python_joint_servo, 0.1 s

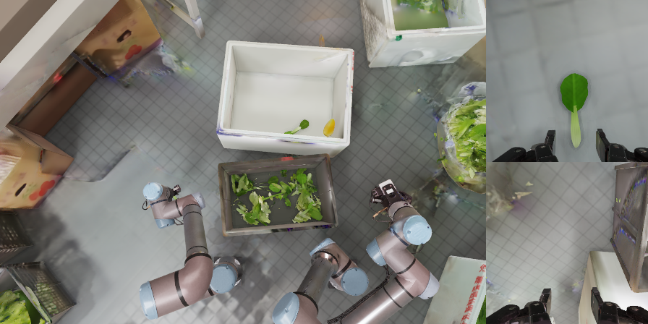R joints 44 -127 110 -94 -71 -41, 371 -346 432, 48 -2 -88, 2 100 -1, 48. L joints 111 -82 126 -134 -90 -13, 364 564 56, 0 0 -100, -58 82 0, 48. Camera 259 113 1722, 17 6 -98, 1 -100 -6
right.servo_j([0.770, -2.218, 1.923, -1.643, -1.234, -0.714])
right.gripper.move(0.048)
left.servo_j([1.942, -1.424, 2.200, -2.340, -1.572, -0.235])
left.gripper.move(0.048)

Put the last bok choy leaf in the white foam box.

right.servo_j([0.770, -2.218, 1.923, -1.643, -1.235, -0.714])
left.servo_j([1.951, -1.338, 2.224, -2.450, -1.572, -0.258])
left.gripper.move(0.044)
